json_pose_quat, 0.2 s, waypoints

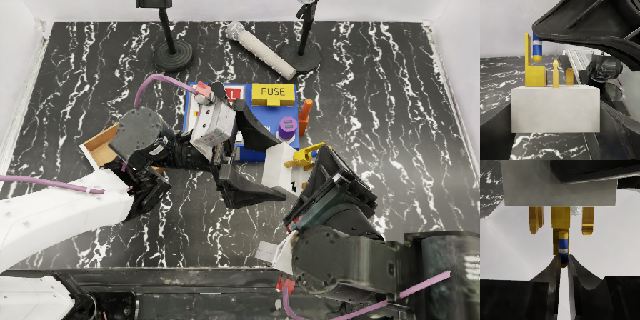R 188 -116 311, 84 25 -49, 18 72 67, 8. L 190 -60 266, -17 -98 13, -98 18 6, 72. Camera -2 1 717, 42 0 -91, 0 -100 0
{"right": {"position": [0.188, -0.116, 0.311], "rotation": [0.421, 0.250, 0.826, 0.279], "gripper": 0.008}, "left": {"position": [0.190, -0.060, 0.266], "rotation": [0.591, 0.440, -0.490, 0.466], "gripper": 0.072}}

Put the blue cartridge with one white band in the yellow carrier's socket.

{"right": {"position": [0.189, -0.118, 0.311], "rotation": [0.422, 0.251, 0.825, 0.279], "gripper": 0.000}, "left": {"gripper": 0.031}}
